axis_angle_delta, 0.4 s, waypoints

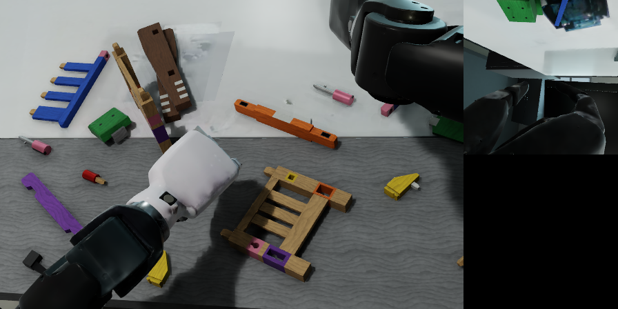R 557 -179 209, 67 -50 -56, 52 84 -13, 31, tips 3 87 173, 5 141 185, -7 91 119, -28 92 121, -46 95 119. L 419 47 66, 42 17 -89, 70 -69 20, 37, tips 14 100 165, 16 160 170, 22 103 108, 41 105 108, 58 110 105. Camera -27 -184 720, 58 25 -77, 16 -97 -19

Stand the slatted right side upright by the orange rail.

right position: 0.0 0.0 0.0; rotation: -0.40 -0.73 -0.56 0.2; gripper: 3.5; thumb: 0.0 0.0 0.0; index: 0.0 -0.1 0.0
left position: -3.9 -5.4 -1.1; rotation: -0.72 0.69 0.02 27.8; gripper: 3.5; thumb: 0.0 0.1 0.0; index: 0.0 0.0 0.0
